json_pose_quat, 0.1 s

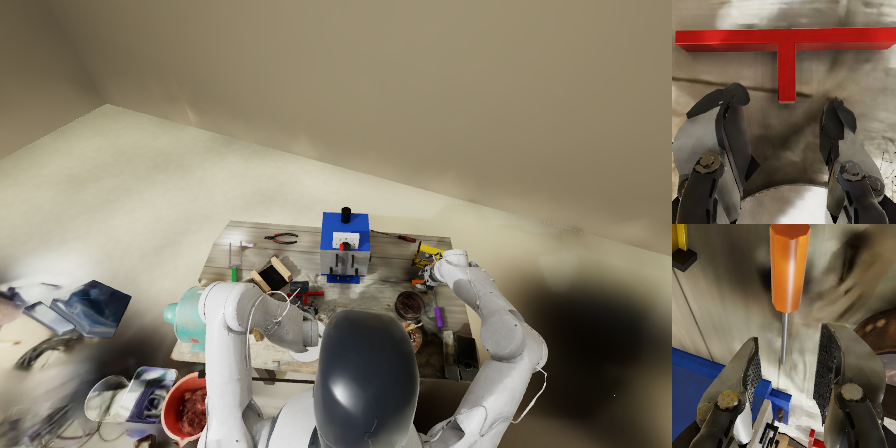R 583 -281 71, 31 20 -93, -94 -9 -33, 33. L 450 170 37, 71 11 -69, 15 -99 0, 39. Camera -42 31 1106, 65 4 -76, 9 -100 2
{"right": {"position": [0.583, -0.281, 0.071], "rotation": [0.181, -0.735, 0.652, -0.051], "gripper": 0.033}, "left": {"position": [0.450, 0.170, 0.037], "rotation": [0.031, -0.917, -0.068, -0.391], "gripper": 0.039}}

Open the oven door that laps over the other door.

{"right": {"position": [0.575, -0.247, 0.081], "rotation": [0.175, -0.765, 0.615, -0.082], "gripper": 0.032}, "left": {"position": [0.436, 0.167, 0.051], "rotation": [0.030, -0.917, -0.067, -0.392], "gripper": 0.040}}
